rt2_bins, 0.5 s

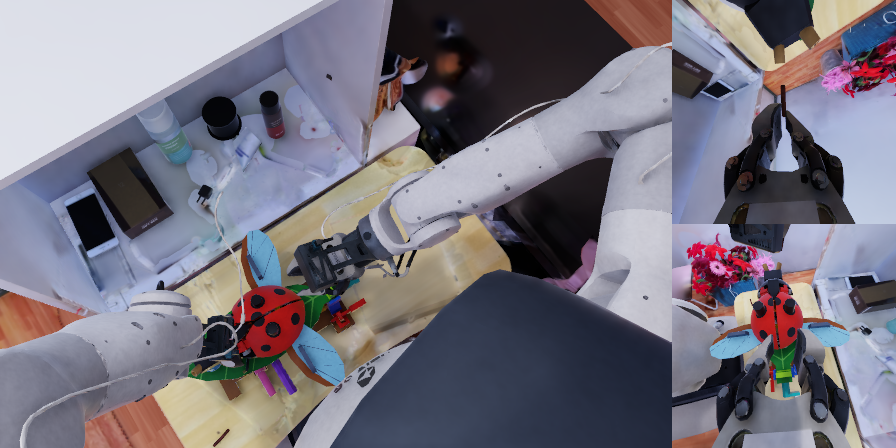R 312 -12 248, 15 85 -50, 98 -17 0, 27. L 355 247 239, 18 28 -94, -85 52 0, 3. Camera 131 39 1150, 25 -17 -95, -57 -82 0

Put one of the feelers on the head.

0 128 128 128 128 128 128 199 126 123 124 128 126 131 255
